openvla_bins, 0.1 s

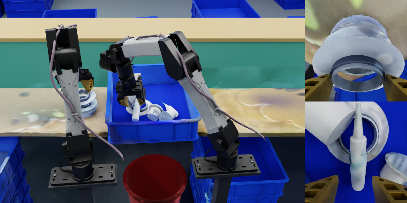R -73 6 1335, 17 75 64, 98 -6 -19, 45. L -280 -28 1356, 22 86 45, 57 -49 66, 65. Camera 857, 0 -81 -59

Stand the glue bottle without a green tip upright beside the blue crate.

128 131 131 128 128 128 121 128 129 129 128 128 128 172
